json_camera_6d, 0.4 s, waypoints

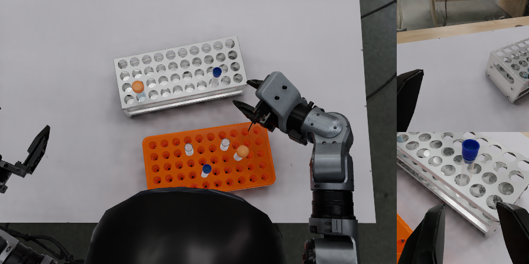R 84 -68 707, -70 -41 58, 60 -78 16, 38. L -276 -14 617, 37 -84 40, 93 35 -12, 82. Camera 798, 0 -17 -99
{"right": {"position": [0.084, -0.068, 0.707], "rotation": [-0.392, -0.463, -0.795, 0.599, -0.785, 0.162], "gripper": 0.038}, "left": {"position": [-0.276, -0.014, 0.617], "rotation": [0.042, -0.419, -0.907, 0.929, 0.351, -0.118], "gripper": 0.082}}

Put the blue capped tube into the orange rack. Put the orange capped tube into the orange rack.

{"right": {"position": [0.064, -0.075, 0.710], "rotation": [-0.397, -0.432, -0.810, 0.562, -0.812, 0.158], "gripper": 0.038}, "left": {"position": [-0.276, -0.014, 0.617], "rotation": [0.042, -0.419, -0.907, 0.929, 0.350, -0.118], "gripper": 0.082}}
